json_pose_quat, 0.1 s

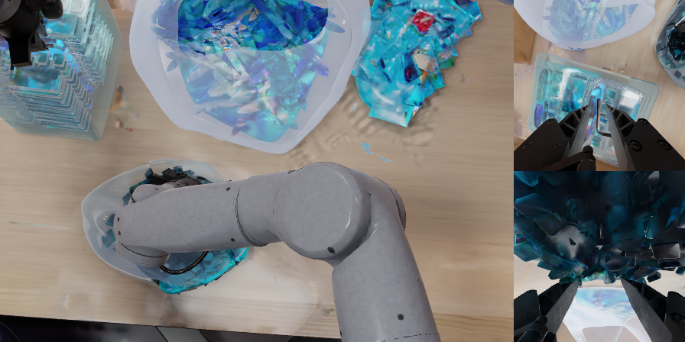R 410 78 48, 50 -18 -85, 34 94 0, 60. L 583 347 216, 16 -6 -99, -97 -20 -14, 23. Camera 112 -34 1098, 30 2 -95, 7 -100 0
{"right": {"position": [0.410, 0.078, 0.048], "rotation": [0.273, 0.167, 0.946, -0.047], "gripper": 0.060}, "left": {"position": [0.583, 0.347, 0.216], "rotation": [0.028, -0.771, 0.631, -0.080], "gripper": 0.023}}

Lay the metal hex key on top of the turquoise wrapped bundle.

{"right": {"position": [0.408, 0.079, 0.047], "rotation": [0.272, 0.165, 0.947, -0.047], "gripper": 0.066}, "left": {"position": [0.583, 0.347, 0.218], "gripper": 0.024}}
